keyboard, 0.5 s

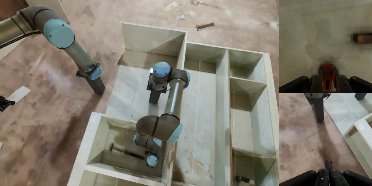R -708 796 263, 17 97 20, 75 0 -67, 0. L 115 1513 9, 6 98 16, -92 0 38, 21. Camera 1586, 0 93 38, 100 0 0

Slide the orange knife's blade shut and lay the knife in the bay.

L> f4 w1 z22
